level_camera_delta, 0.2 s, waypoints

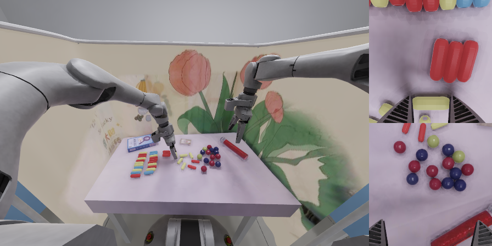R 286 374 544, -8 100 0, 3 0 100, 119. L -59 556 576, 23 97 4, -16 0 99, 50. Base. Camera 579, 0 48 88, 100 -1 0

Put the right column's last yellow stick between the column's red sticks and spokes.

R500500500 L500500500500500500510 B500500500
